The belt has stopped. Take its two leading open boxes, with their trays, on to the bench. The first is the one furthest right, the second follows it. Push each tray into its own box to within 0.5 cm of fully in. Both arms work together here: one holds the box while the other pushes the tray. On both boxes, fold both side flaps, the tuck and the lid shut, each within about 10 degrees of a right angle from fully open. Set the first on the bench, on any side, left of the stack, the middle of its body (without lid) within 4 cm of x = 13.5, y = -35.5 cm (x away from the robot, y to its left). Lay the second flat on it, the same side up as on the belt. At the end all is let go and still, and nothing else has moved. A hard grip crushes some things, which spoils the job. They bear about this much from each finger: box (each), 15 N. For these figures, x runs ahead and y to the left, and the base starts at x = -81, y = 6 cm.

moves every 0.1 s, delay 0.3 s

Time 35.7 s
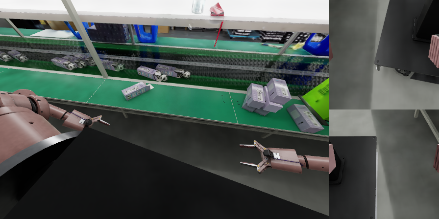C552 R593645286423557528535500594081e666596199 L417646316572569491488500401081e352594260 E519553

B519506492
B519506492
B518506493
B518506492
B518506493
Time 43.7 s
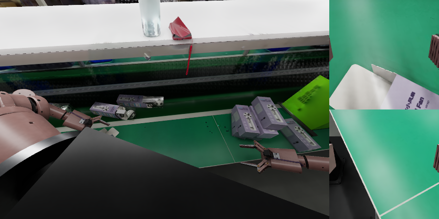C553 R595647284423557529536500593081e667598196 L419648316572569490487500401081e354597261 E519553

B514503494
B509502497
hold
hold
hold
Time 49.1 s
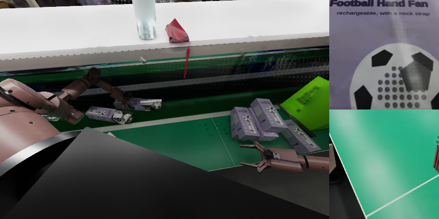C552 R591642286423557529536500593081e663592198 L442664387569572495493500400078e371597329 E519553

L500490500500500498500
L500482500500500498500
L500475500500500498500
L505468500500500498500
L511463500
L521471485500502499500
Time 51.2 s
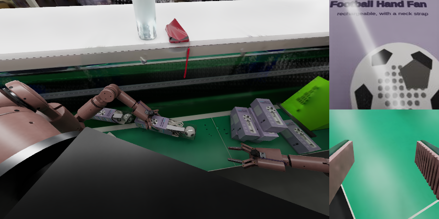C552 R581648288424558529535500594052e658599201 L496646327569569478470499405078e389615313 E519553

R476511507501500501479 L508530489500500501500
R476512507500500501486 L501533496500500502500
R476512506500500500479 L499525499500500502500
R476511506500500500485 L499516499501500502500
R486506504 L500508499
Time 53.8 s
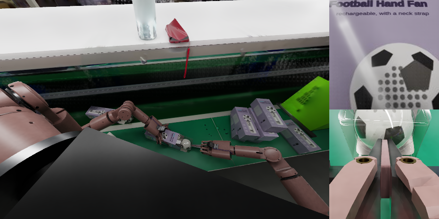C552 R539659302424558529535500594000e630617219 L509663314566571476465500406078e398620304 E519553

R497500501
R498500501
R498499500
R498499500
R498500501
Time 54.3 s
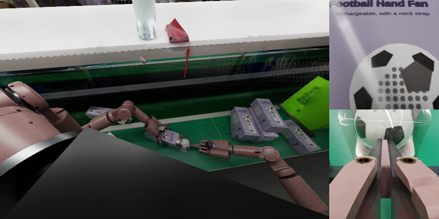C552 R538659302424558529535500594000e629617219 L508663314566571476465500406078e398620304 E519553

hold
R498499500
R498499500
R498500501
R498500501
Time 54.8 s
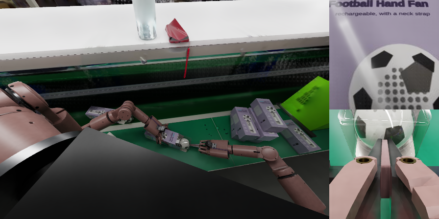C552 R537659303424558529535500594000e628617220 L508664314566571476465500406078e398620305 E519553

R497499501
R498499501
R498499500
R498500500
R498500501
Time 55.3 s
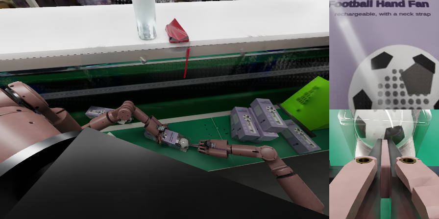C552 R536659303424558529535500594000e628618220 L508664314566571476465500406078e398620305 E519553

R498500501
R497499500
R497499500
hold
R498500501
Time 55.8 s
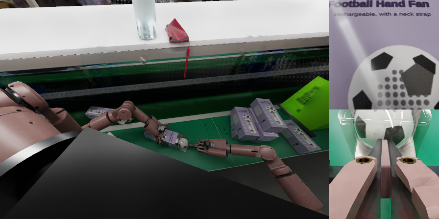C552 R536659303424558529535500594000e627618221 L508664314566572476465500406078e398620305 E519553

R498500501
R498499500
R498499500
R498499501
R498500501
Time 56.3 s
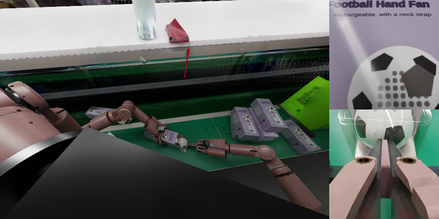C552 R535660304424558529535500594000e626618221 L508664314565572476465500406078e398620305 E519553

R497500500
R497499500
R497499500
R498500501
hold
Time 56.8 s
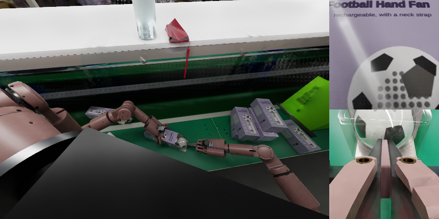C552 R534660304424558529535500593000e625618222 L508664314565572476465500406078e398620305 E519553

R498499500
R497499500
R498500501
R498500501
R498499501
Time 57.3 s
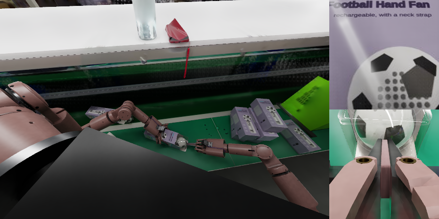C552 R533660304424558529536500593000e625618222 L508664314565572476465500406078e398620305 E519553

R497499500
R498500500
R499500501
R498500501
R498499500
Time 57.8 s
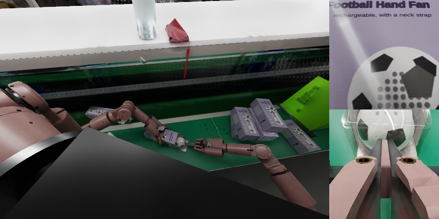C552 R531659305423557529535500594000e624618223 L508664314565572476465500406078e398620305 E519553

R496499501
R494500502
R494500502
R494500503
R510499497
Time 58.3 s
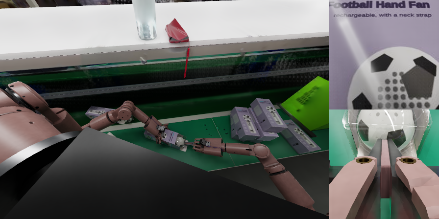C552 R530659305423557529535500594000e623618223 L508664314565572476465500406078e398620304 E519553

R526498490
R532499488 L500490500
R532499488 L500480500
R517497494 L500478501
R501495499 L501478501
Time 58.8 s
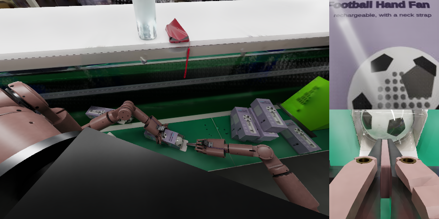C552 R534658303423557529535500594000e626618221 L508663314565572476465500406078e398620305 E519553

R496493501 L501477500
R496492502 L501477500
R497495502 L501488501
L501497501
hold
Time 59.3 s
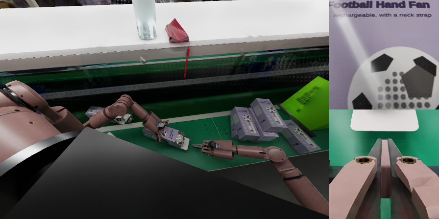C552 R540656301423557529535500594000e631616218 L508652313565572475465499406078e401620308 E519553

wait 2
R496506501
R492513502
R491507502
R491499502
R492493503
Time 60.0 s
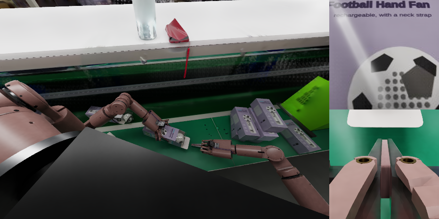C552 R538657302423557529535500594000e630617219 L508650314565572475465499406078e402619309 E519553

R493490503
R493490503
R494490503
R491487504
R487485505
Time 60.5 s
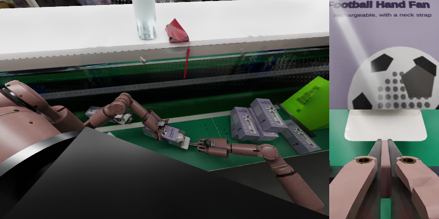C552 R534655303423557529536500593000e627618222 L508650314565572475465500406078e401619309 E519553

R488485504
R491486504
R484490506
R478494509
R476495509
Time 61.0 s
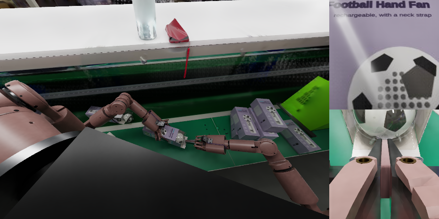C552 R529648305423557529536500593000e623618227 L508650314565572476465500406078e401619309 E519553

R476495509
R483497506
R489498503
R495500502
hold
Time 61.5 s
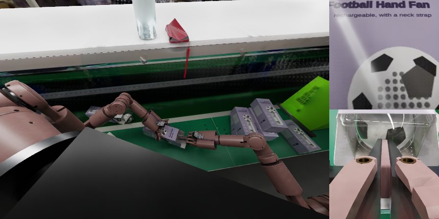C552 R518646309423557529535500594000e615618233 L508650314565572476465500406078e401619309 E519553

R510499497500500500514
R520499493500500500514
R523500492500500500526
R523500492500500500517
R518501494500500500540
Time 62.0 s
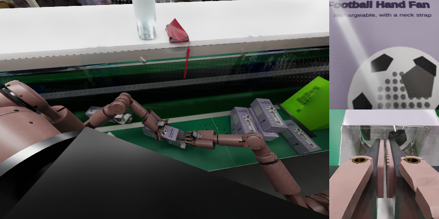C552 R518645309423557529535500594006e615618233 L508650314565572476465500406078e401619309 E519553

R513501497500500499540
R505501499500500499540
R498500501500500500524
R496500502500500500512
R496500502
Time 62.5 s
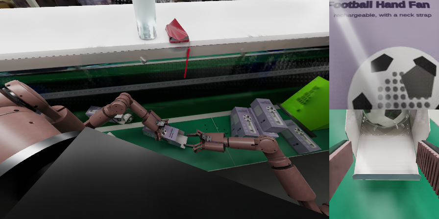C552 R527645306423557528535500594063e623618229 L508650314565572476465500406078e401619309 E519553

R498499501
hold
hold
hold
R496500501
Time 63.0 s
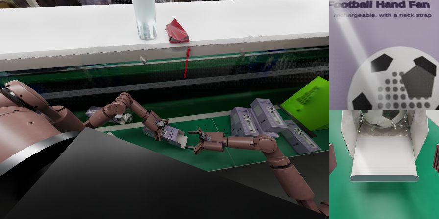C552 R527645307423557529535500594080e622618230 L508650314565572476465500406078e401619309 E519553

R492501502
R485500505
R480500507
R485499505
R492499503
R496499502500500501460
R497499501500500501460
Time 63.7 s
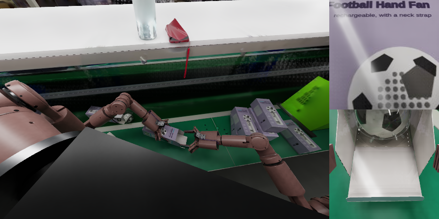C552 R521646309424558529536500593081e617618232 L508650314565572476466499406078e401619309 E519553

R497500501500500500460
R496500502500500500473
R497500501500500500488
hold
hold
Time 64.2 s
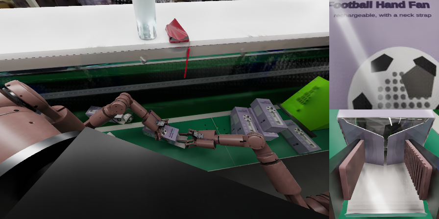C552 R518645310423557529535501594032e615618233 L508650314565572476465500406078e401619309 E519553

hold
R515500494500500500488
R530500489500500500487
R535503488500501499481
R535505487500500499487
R525515491
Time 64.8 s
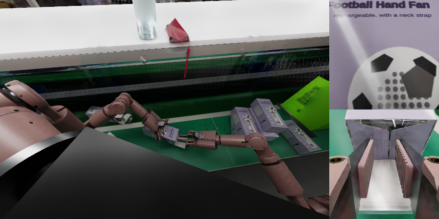C552 R521645308422556528535501594016e617618232 L508650314565572476465500406078e401619309 E520553

R516525495
R506528497
R499529499
R490514503
R483499506
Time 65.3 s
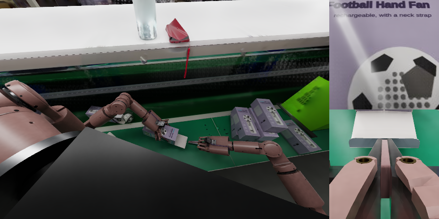C552 R535652304423557529535499594000e626618223 L508650314565572476465500406078e401619309 E520553

R488486505
R494477502
R493476503
R490477504
R485480506
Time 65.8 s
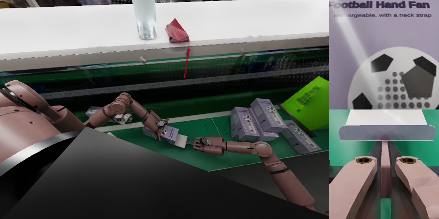C552 R530656305423558528535501594000e622619224 L508650314565572476465500406078e401619309 E520553

R482484508
R484489506
R487494505
R487497505
R487497505
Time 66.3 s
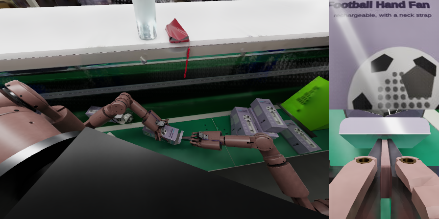C552 R523644308423557529535500594000e618618232 L508650314565572476465500406078e401619309 E520553

R492498502
R498499500
hold
hold
R504499499500500500520 L500512500
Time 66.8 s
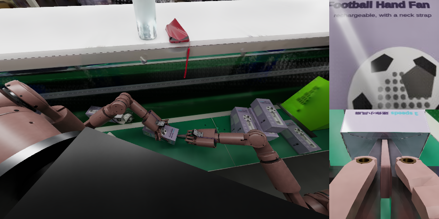C552 R517642310423557529535500594000e614618235 L508650314565572476465500406078e401619309 E520553

R508498497500500500520 L499524500
R510498497500501500536 L498528499
R510499497500500500524 L499528499
R505500498500500500523 L499519499
R501501500500500500513 L499511499
R500501500500500500517 L500505500500500501509
